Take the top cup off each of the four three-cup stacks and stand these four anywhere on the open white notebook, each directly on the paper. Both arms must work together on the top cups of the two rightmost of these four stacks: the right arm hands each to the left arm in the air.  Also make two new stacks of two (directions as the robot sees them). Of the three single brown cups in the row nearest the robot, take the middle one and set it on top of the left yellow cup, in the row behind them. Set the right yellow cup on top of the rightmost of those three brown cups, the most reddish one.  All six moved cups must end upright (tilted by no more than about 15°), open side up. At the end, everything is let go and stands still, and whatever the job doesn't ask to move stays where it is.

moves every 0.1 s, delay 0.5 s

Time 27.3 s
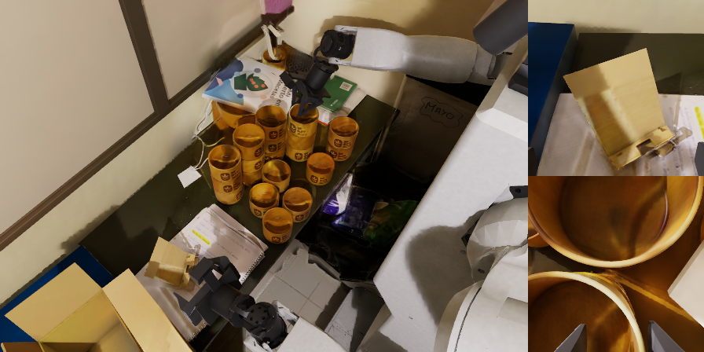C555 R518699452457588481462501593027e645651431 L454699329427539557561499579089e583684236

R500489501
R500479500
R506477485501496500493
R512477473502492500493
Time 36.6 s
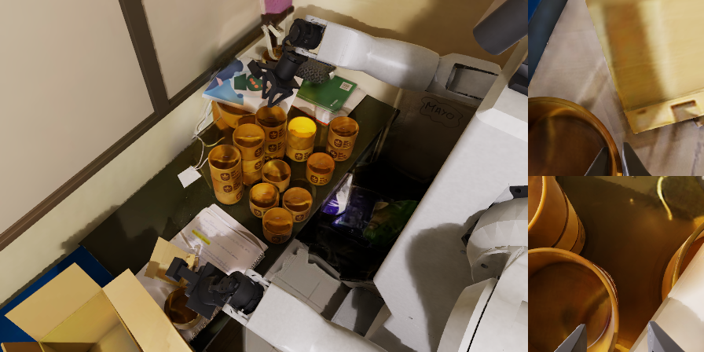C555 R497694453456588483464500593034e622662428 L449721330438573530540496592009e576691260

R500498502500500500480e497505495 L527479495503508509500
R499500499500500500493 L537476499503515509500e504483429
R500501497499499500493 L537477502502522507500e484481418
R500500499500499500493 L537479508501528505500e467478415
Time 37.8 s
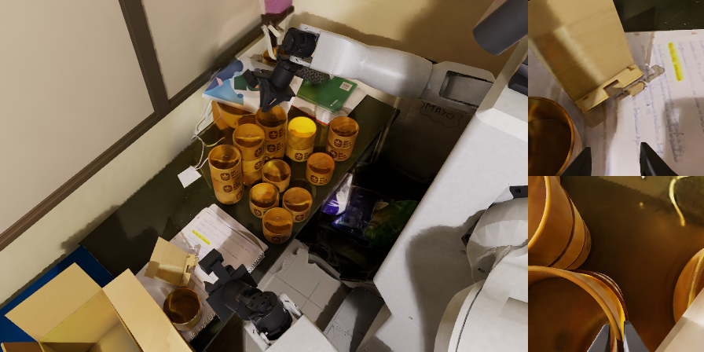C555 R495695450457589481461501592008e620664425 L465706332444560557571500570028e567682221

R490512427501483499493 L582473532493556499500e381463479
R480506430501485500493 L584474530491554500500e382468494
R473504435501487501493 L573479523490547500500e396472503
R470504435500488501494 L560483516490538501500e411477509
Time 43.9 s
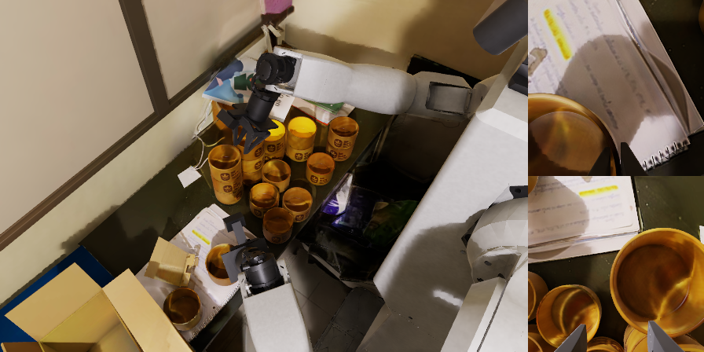C555 R480684405462587469436499577034e604668421 L477716351471578555589501545006e528681219

L489496496499499503495
L496497500
hold
L499498500
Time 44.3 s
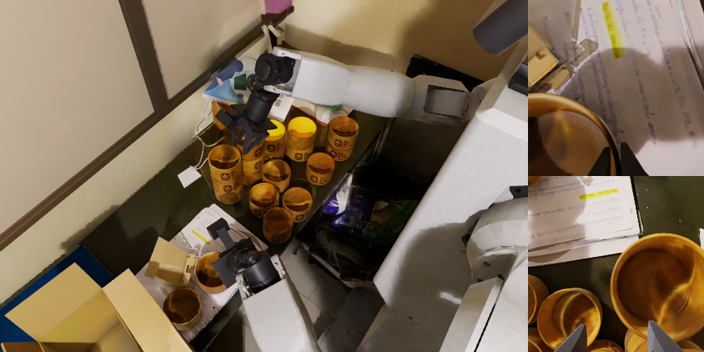C555 R480684404462587469436500577034e603669419 L472720350463579550580499560006e537685224

hold
hold
hold
hold
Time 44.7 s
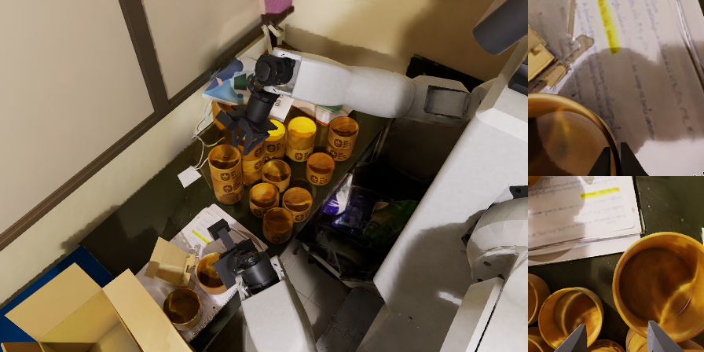C555 R480684404462587469436500577034e604669419 L471719349463579549580500560006e535684223

hold
R497507498 L501507499499500501495
R494515495 L501513498498500502495
R490525490 L501513499e484494492
R487530487 L500509498e479492491
R489527487e492516476 L497502498500501500523
R492521488e493515477 L496501498500500500523
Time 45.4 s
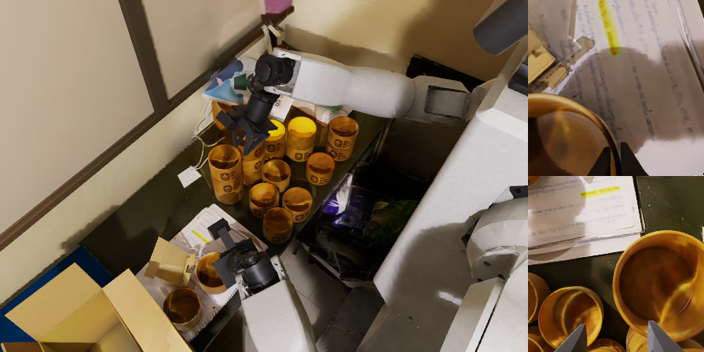C555 R480685404463587469436500577034e603670419 L471719349462578549580500560006e534684223

R494511491 L500501500500500499519e483494495
R496506494 Le479492494
R498502499501500501467 L502493495
R499499500501500501467 L500484488
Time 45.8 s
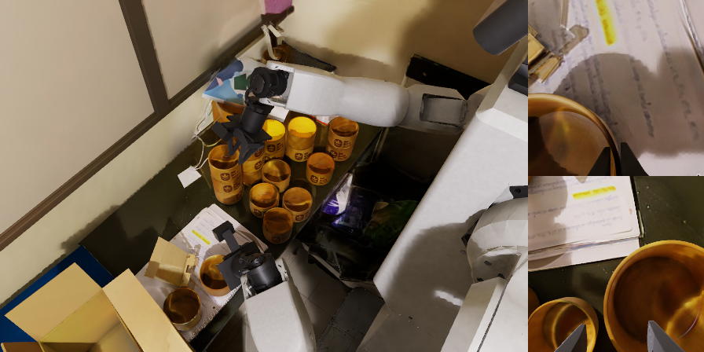C555 R476693402462588470436499577034e602673414 L472723349461579548580503560008e529682221

R499499501501500501480e498505491 L513476485501499501500e490484476
R499498500500500500494e497506489 L522475480502500500500e489478468
R498498498499500501494 L511469469507497505500
R499501494499499500494 L497464462512492511500
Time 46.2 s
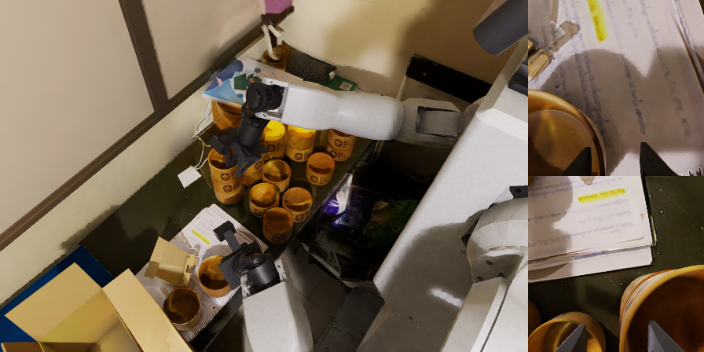C555 R475699398463587468436501577027e600677408 L472723349463579548580501560028e524680218

R500490499 L497470461515491512500e512461447
R499477502 L498474461517492512500e517460449
R489476485 L498480467514493510500e517467460
R477478472501502501494e474502486 L498484472511494508500e516474470
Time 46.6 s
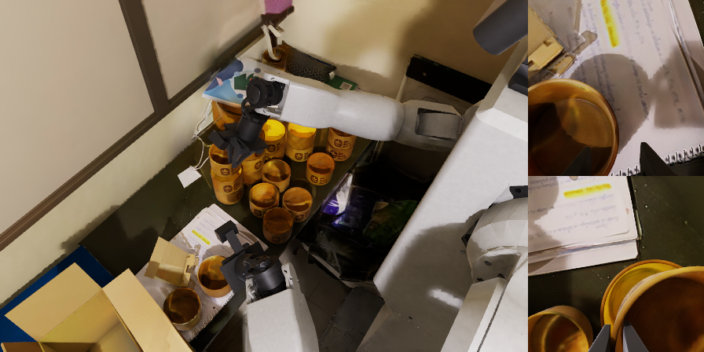C555 R474698401462588470437499577007e599677407 L474711343458575551579502562028e522674211

R468494453500503501494e467510467 L504494483506497503500e511484482
R462506436 L509505494
R466530439498502500494 L507506501
R470545448499504500494e479522429 L504503501
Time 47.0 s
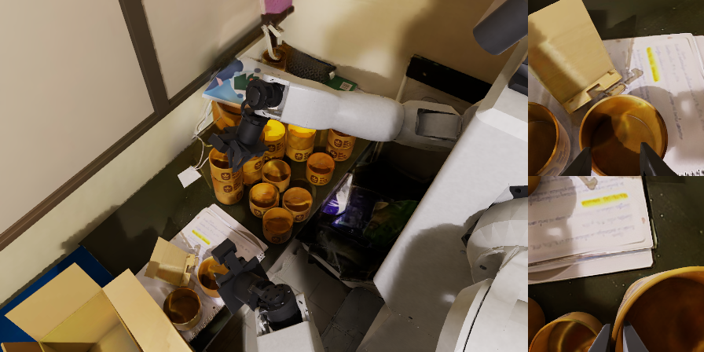C555 R475695398463587468436501577007e598678406 L469699332441557557571502571028e526664196

R478556457499504500494e488520429 L504503501
R483561462498503500494e493517433 L504503501
R489550474498502499494 L502502501
R495535481497501498494
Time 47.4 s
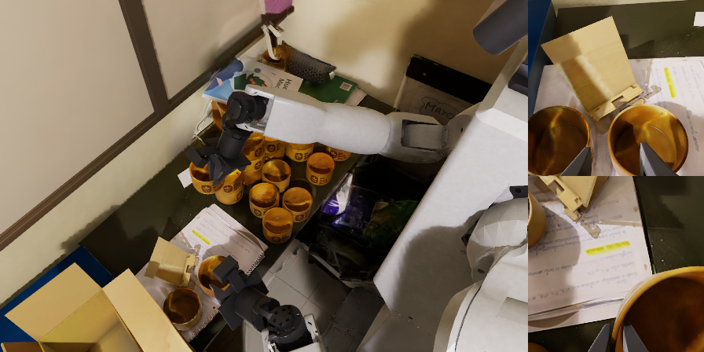C555 R463693382461587471438498579007e587680396 L469695326435549559568502574028e530658189

R497513493e497502481
R495500504e497501489 Le505502501
R498498502 Le505502501
R500499498
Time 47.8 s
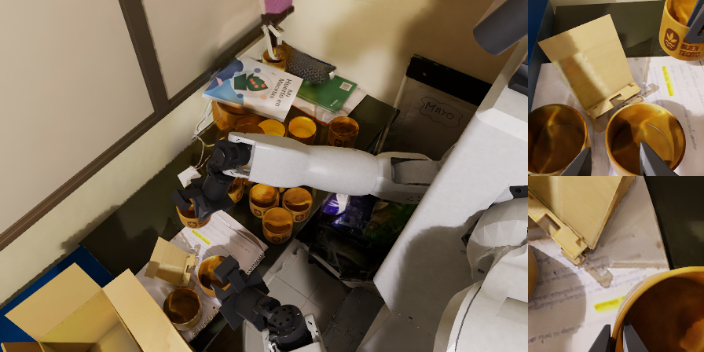C555 R454714368459587474442498582007e582686375 L469696326436549559568501573028e530659189

hold
hold
hold
hold
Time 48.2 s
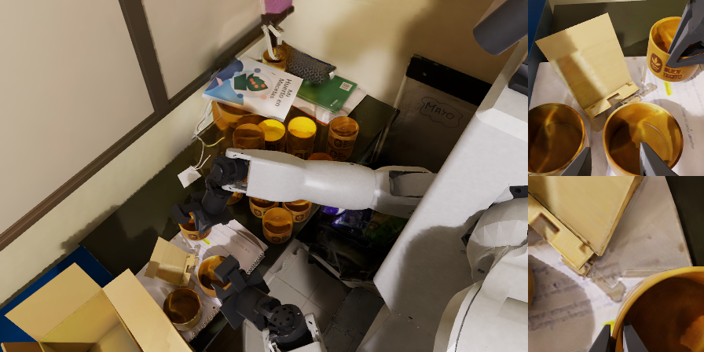C555 R454720366460588473444499583007e582688367 L469696326436550559568500573028e530659189

hold
hold
hold
R499508500
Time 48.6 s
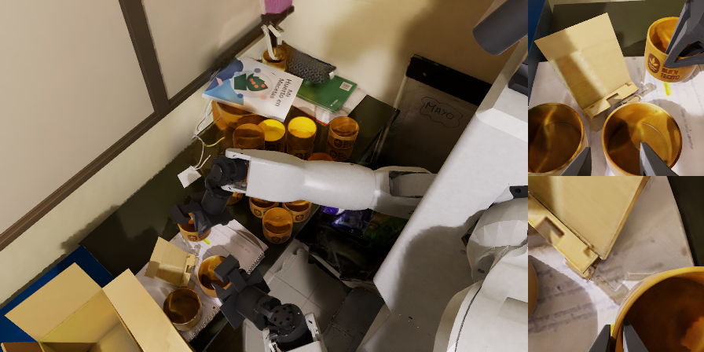C555 R453720365460587472443500582007e581688367 L469696326436550559568500573028e531659189

R499517499499500501494
R499517499
R502513498
R501505499500500500522
R499501500500500500522e499500494
R500501500500500500518e499500495
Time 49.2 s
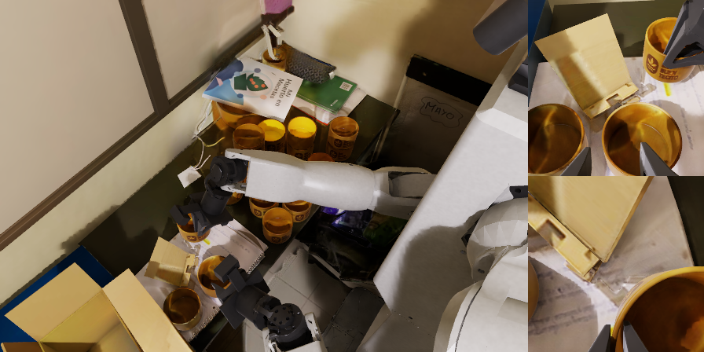C555 R453721366460587472442499582007e581688366 L469696326436549559568500573028e531659189

hold
R501502498
R501502499
hold
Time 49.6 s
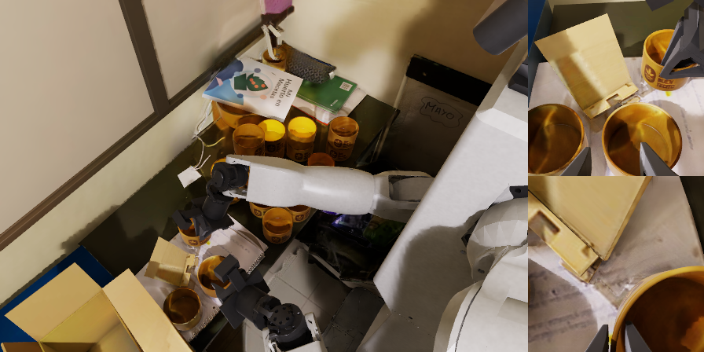C555 R453725365459587472442500582017e582688364 L469696326436549559568500573028e531659189

R505492504
R509482506
R516470516501500500507
R521465524501500500507
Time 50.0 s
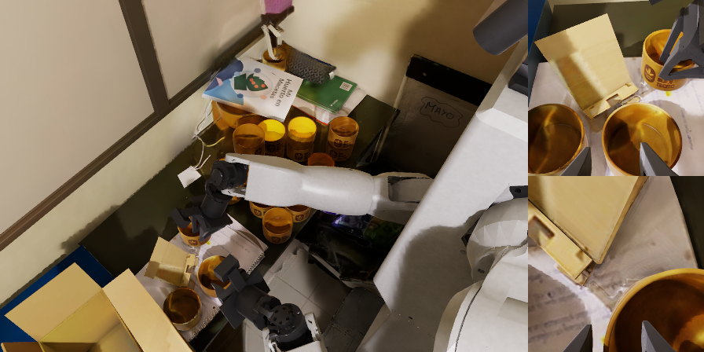C555 R452724366459587472443499582027e581688364 L469696326436549559568500573028e531659189

R527463536501499500505e517501522
R531464545e518500524
R531464552502499501500
R535468550
R536471554502498500500
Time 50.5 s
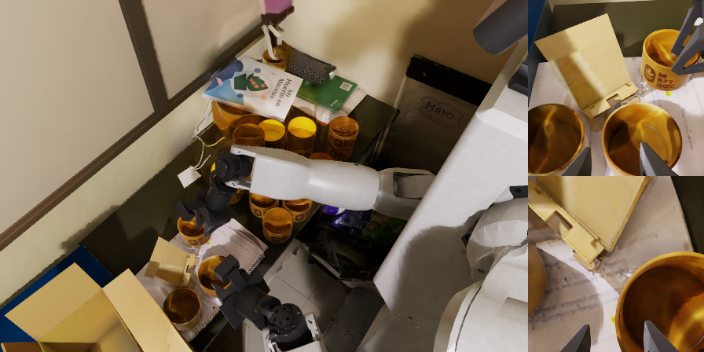C555 R457717367460586470442501581032e584688367 L469696326436549559568500573028e531659189

R535470557
R534472557502498500500
R535475555502497500500
R533478553e529481548
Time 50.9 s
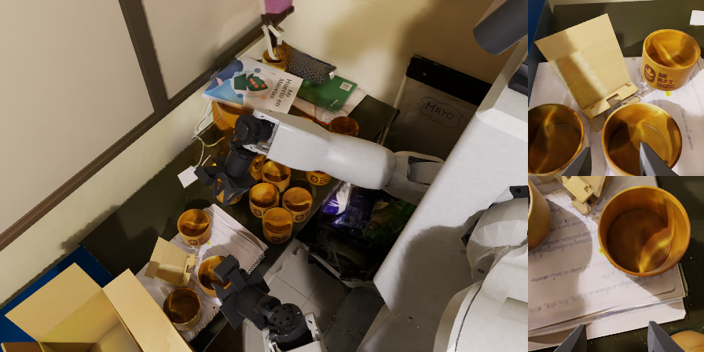C555 R469703382461587469440501580034e591688378 L469696326436549559568500573028e531659189

R531479550502499500500e532477550
R526484542e528477544
R520486536502499500500e523480535
R510493520
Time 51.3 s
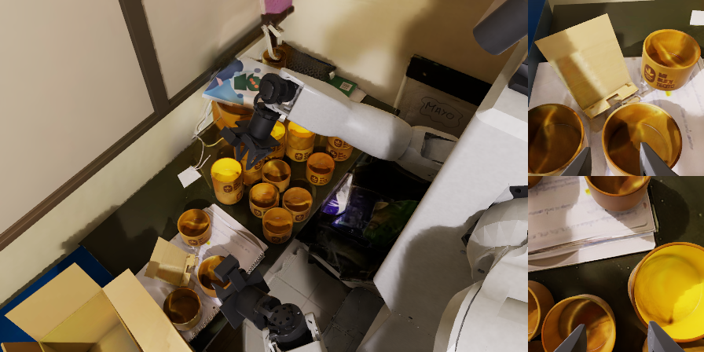C555 R483692402462587469438501578034e601685393 L469696326436549559568500573028e531659189

R503497508
hold
hold
hold
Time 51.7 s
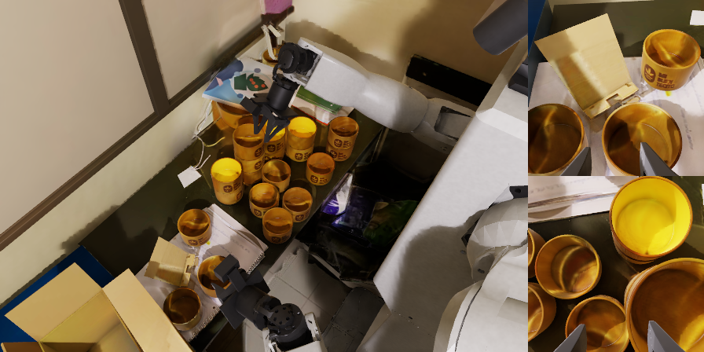C555 R494686418463587468436501577034e610679407 L469696326436549559568500573028e531659189

hold
R496507496
R493515494
R489525489e500501498
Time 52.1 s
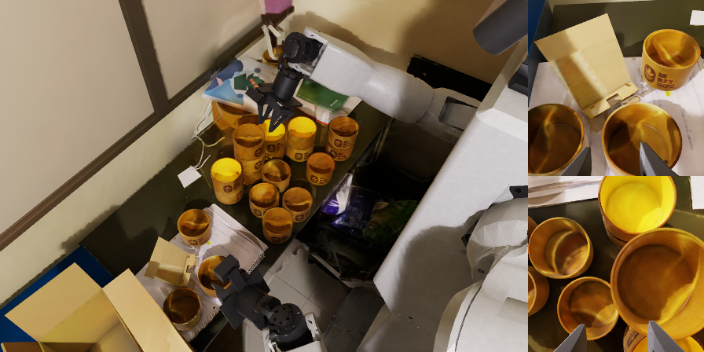C555 R496684422462587469436500577034e613676411 L469696326436549559568500573028e531659189

R488532487e500502497
R492527490
R493518498
R495510498
R497506497
R499503499500501499466e502497505
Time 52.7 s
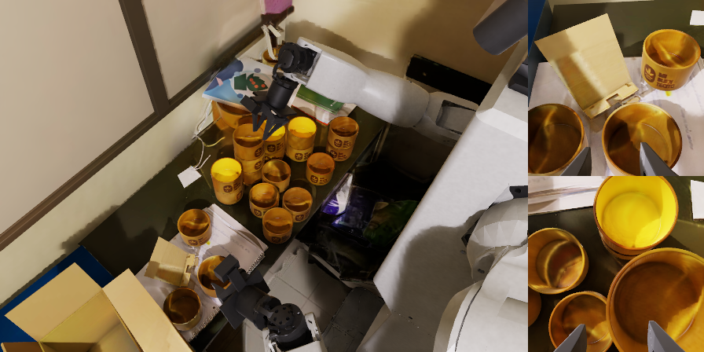C555 R492690418462587469435499576034e612677410 L469696326436549559568500573028e531659189

R500501501500501499466e502496506
R501501501500500499480
R501500504500500500493
R502500503500501500494
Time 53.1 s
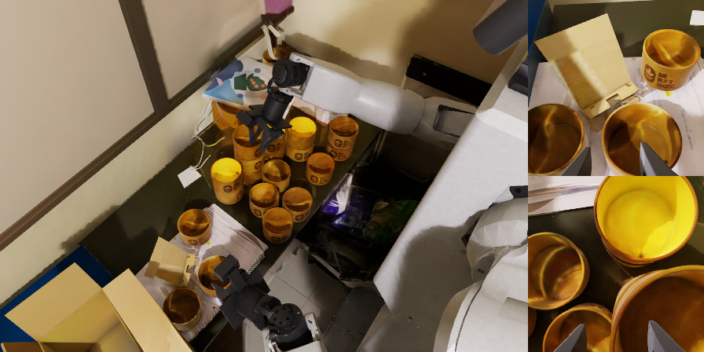C555 R490697417462587469436500577034e611678408 L469696326436549559568500573028e531659189

R501500501500501500494
hold
R501490501
R501481501
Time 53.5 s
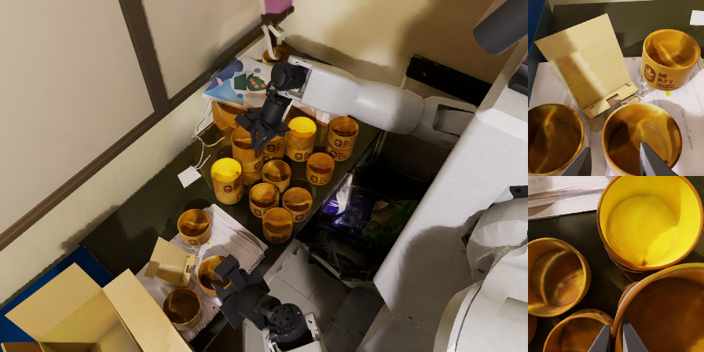C555 R489698415462587469435500576007e611678409 L469696326436549559568500573028e531659189

R501476487
R500475475
R502483454e504501499
R504495439500500500495e506507490
R502506434
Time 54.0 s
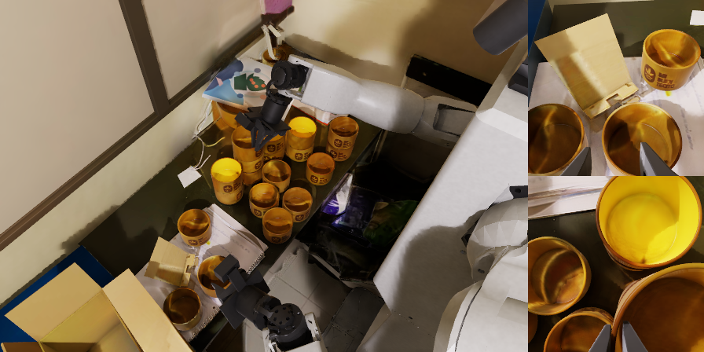C555 R490697415463587468436500577007e612677409 L469696326436549559568500573028e531659189

R499513436500501500495
R492523437
R487531435498501501495e490531429
R483538438497501501495e490526430
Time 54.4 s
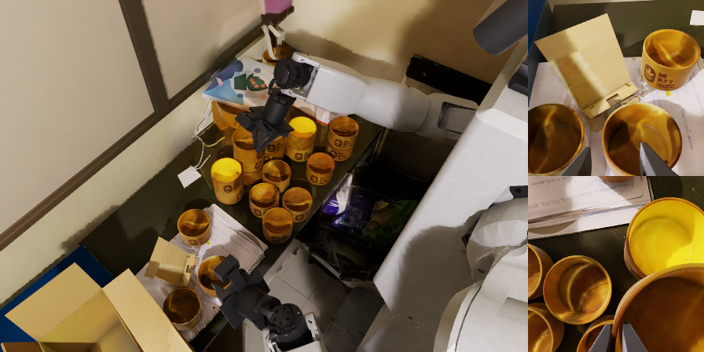C555 R490689405462587470437500578007e612677409 L469696326436549559568500573028e531659189

R480544444e490521432
R479545454498501500495
R480541460
R485530472499501500495e489507451
